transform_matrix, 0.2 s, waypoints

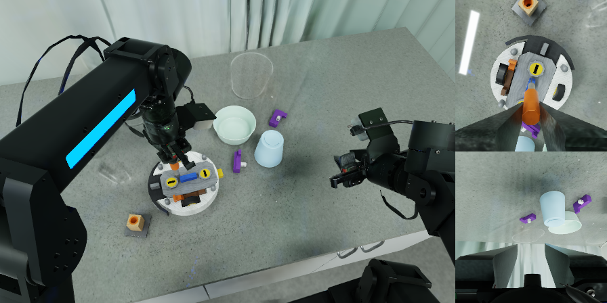R 248 -297 210, 71 7 -70, -10 100 0, 35. L 348 43 191, -4 0 -100, 94 33 -4, 18. Camera 28 15 713, 50 -15 -85, -26 -96 1
right matrix: -0.701 -0.099 0.706 0.248 -0.066 0.995 0.074 -0.297 -0.710 0.005 -0.704 0.210; gripper: 0.035
left matrix: -0.332 0.942 -0.040 0.348 0.943 0.332 -0.003 0.043 0.011 -0.039 -0.999 0.191; gripper: 0.018

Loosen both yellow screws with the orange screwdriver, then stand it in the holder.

right matrix: -0.701 -0.100 0.706 0.248 -0.067 0.995 0.074 -0.297 -0.710 0.005 -0.704 0.210; gripper: 0.036
left matrix: -0.020 1.000 -0.022 0.351 1.000 0.021 0.008 0.059 0.008 -0.022 -1.000 0.191; gripper: 0.000
